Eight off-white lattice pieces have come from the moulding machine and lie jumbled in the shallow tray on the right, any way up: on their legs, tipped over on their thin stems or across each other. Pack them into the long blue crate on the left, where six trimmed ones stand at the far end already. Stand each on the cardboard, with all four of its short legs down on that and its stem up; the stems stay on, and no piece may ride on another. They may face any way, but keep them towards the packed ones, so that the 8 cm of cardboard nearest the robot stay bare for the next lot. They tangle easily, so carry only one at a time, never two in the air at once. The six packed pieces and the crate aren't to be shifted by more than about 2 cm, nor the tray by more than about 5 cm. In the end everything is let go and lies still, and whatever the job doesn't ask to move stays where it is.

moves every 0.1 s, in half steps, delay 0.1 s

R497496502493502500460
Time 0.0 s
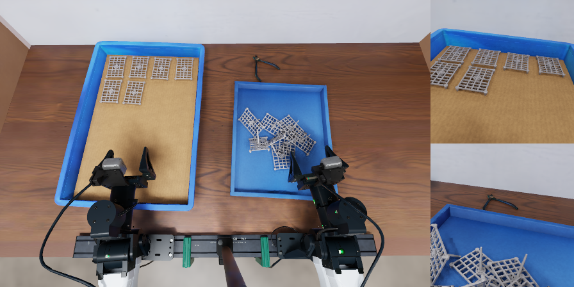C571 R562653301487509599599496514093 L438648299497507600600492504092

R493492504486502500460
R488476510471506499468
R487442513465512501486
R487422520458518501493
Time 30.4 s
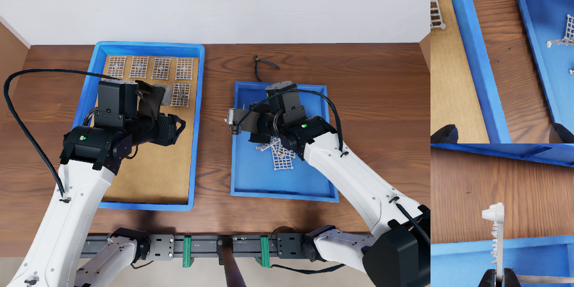C571 R514656323449572547507449586003 L475634315547578541587467464050

R479470475570456468498 L609448533466550484500
R478470473570456468498 L606464532473544484500
R481472477564460471498 L592492518484532486500
R483474477561464473498 L580512513493524488500
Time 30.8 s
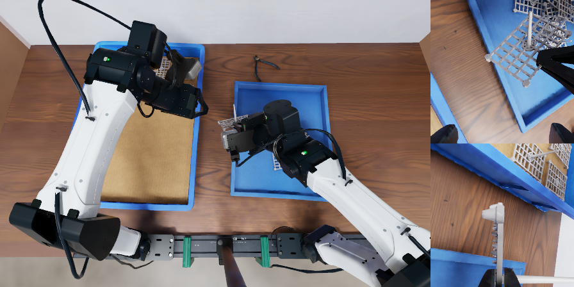C571 R510652319444561556484425564003 L488630321555582514578455457050

R488480484547474477498 L558518501497514492500
R491486489536480482498 L545512504502508492500
R496490500523490488498 L529504501500504493500
R500494504514498491498 L517508494497504495500
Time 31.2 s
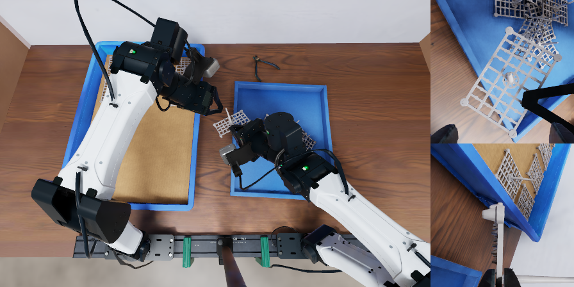C571 R507649315439553560467415542003 L496633323558581510574453452050

R500494504508502495498 L514508491495504496500
R500492504506504498498 L514508491495504496500
R502492506506504498498 L514508491495504496500
R502492506504504500498 L512508493495504496500
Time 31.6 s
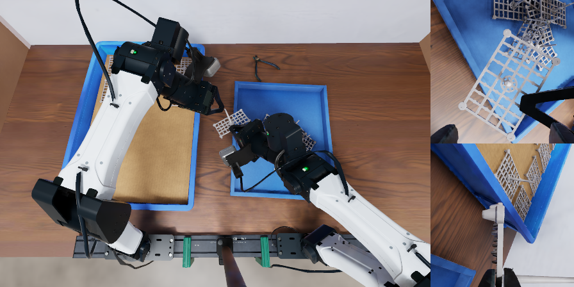C571 R507649315439552560464415538003 L496633323559580510574452452050

R502494506 L510508494
R500496504 L507506496
R499496503 L503506498
L502504499
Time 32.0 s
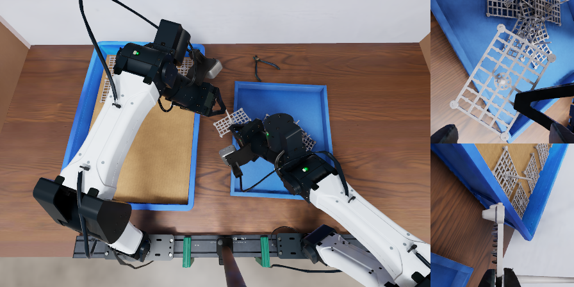C571 R507649315440552561464414537003 L498633322560580508572450452050

hold
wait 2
L505520497496500500500
L512540493491502501500
L521548496491504501500
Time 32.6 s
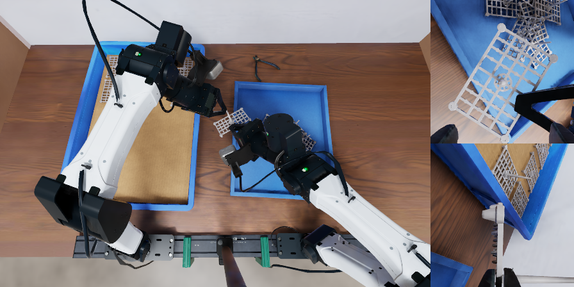C571 R507649315440552561464414537003 L499636321560580506572450452050

L528542503496504498500
L530532510
L528526506500502496500
L523516509502500496500
